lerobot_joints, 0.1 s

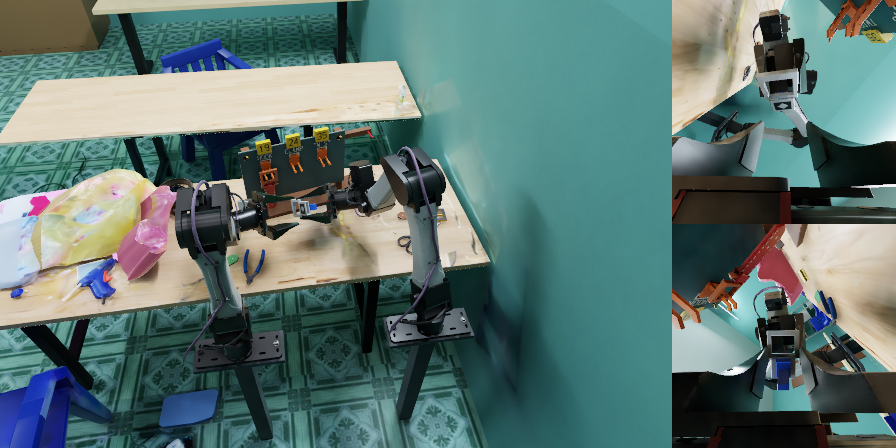R joints 16 116 52 36 -62 101, 349 41 126, 16 97 -21, -60 -7 -80, 50. L joints 3 95 31 38 69 -95, 307 77 156, 37 -91 -15, 50 6 86, 67. Camera -539 74 974, 69 -10 -72, -14 -99 0
{"right_j1.pos": 15.7, "right_j2.pos": 115.6, "right_j3.pos": 52.4, "right_j4.pos": 36.0, "right_j5.pos": -62.4, "right_j6.pos": 101.2, "right_grip.pos": 57, "left_j1.pos": 3.5, "left_j2.pos": 95.1, "left_j3.pos": 31.2, "left_j4.pos": 37.9, "left_j5.pos": 69.1, "left_j6.pos": -94.7, "left_grip.pos": 77}

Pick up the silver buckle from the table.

{"right_j1.pos": 15.7, "right_j2.pos": 115.6, "right_j3.pos": 52.4, "right_j4.pos": 36.0, "right_j5.pos": -62.4, "right_j6.pos": 101.2, "right_grip.pos": 43, "left_j1.pos": -0.7, "left_j2.pos": 94.9, "left_j3.pos": 31.3, "left_j4.pos": 37.5, "left_j5.pos": 57.3, "left_j6.pos": -100.5, "left_grip.pos": 77}
